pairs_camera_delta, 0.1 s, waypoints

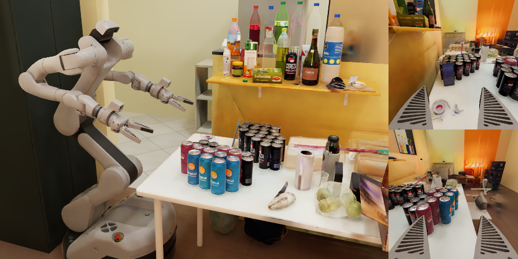R -223 29 1716, 88 44 -18, -34 33 -88, 119. L -37 -134 2175, 88 45 -17, -34 34 -87, 119. Base. Camera 837, 0 -94 -34

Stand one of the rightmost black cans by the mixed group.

L: grip=-1 | base forward=+14 left=+0 turn_left=+0.0
